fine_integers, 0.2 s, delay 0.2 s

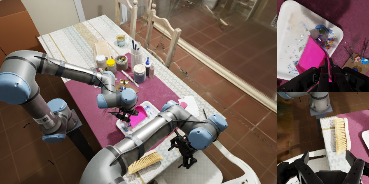R 375 -342 199, -52 10 -85, 18 98 1, 87. L 357 51 118, 9 24 -97, -55 82 15, 6. Camera 79 -459 1082, 35 50 -79, 82 -58 0
37450,-34211,19917,-2329,-25706,-766,8688,35722,5144,11836,-8375,28515,3045,567

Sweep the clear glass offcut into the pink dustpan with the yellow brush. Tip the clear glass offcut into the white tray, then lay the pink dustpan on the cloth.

37693,-34703,20195,-2328,-25701,-744,8715,35728,5146,11834,-8374,28521,3056,0
